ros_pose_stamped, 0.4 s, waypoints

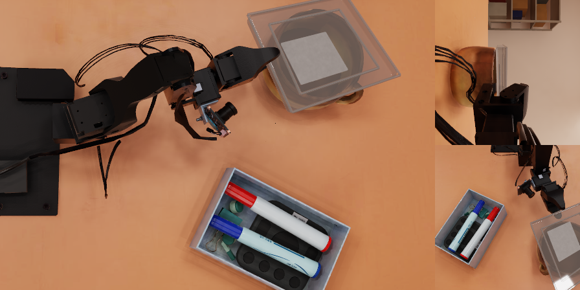R 164 52 83, 95 30 2, -2 1 100, 29. Camera -23 -113 704, 21 12 -97, 98 -5 20
pose: {position: {x: 0.1644, y: 0.0524, z: 0.0835}, orientation: {x: 0.411, y: 0.568, z: 0.572, w: 0.426}}
gripper: {position: 0.0289}

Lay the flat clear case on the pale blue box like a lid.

pose: {position: {x: 0.1665, y: 0.0436, z: 0.0836}, orientation: {x: 0.423, y: 0.560, z: 0.562, w: 0.437}}
gripper: {position: 0.0303}
